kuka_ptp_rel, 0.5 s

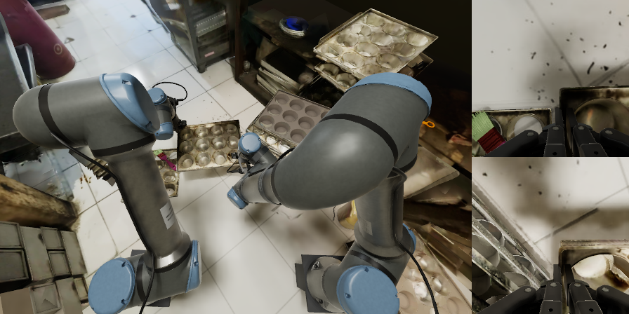R joints -42 -127 -123 -7 79 -142, 504 -17 157, 30 4 -95, -14 99 0, 5. L joints -75 -132 -104 -23 89 6, 659 339 153, 17 3 -99, 15 -99 0, 6. Camera 76 1 1005, 45 2 -89, 3 -100 -1

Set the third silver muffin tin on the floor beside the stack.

R: PTP_REL {A1 0.03, A2 -14.37, A3 3.45, A4 10.90, A5 -0.01, A6 0.00}
R: GRIP(0.0)
L: PTP_REL {A1 -0.03, A2 -11.54, A3 2.62, A4 8.92, A5 0.00, A6 -0.04}
L: GRIP(0.0)
